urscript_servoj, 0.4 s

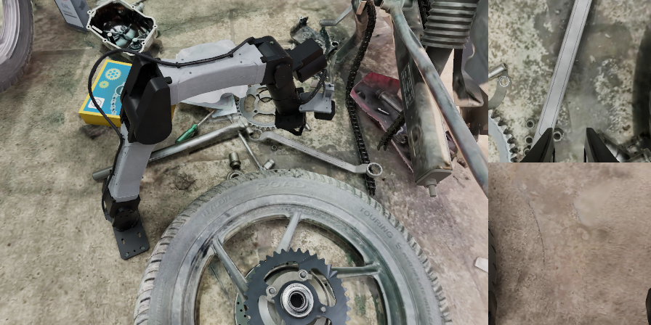R joints -13 77 98 -83 -7 -12, 277 -443 300, 47 1 -88, 1 -100 -1, 98. L joints 2 119 110 -61 10 31, 479 391 140, 34 -16 -93, -50 -86 -3, 22. Camera 152 13 771, 22 46 -86, 91 -42 0
servoj([-0.2291, 1.3488, 1.7092, -1.4553, -0.1187, -0.2088]) # right
rq_move(0) # right
servoj([0.0399, 2.0701, 1.9120, -1.0717, 0.1768, 0.5485]) # left
rq_move(198) # left

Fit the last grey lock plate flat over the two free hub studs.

servoj([0.1897, 2.4337, 2.3046, -1.1615, 0.3400, 0.9462]) # left
rq_move(201) # left
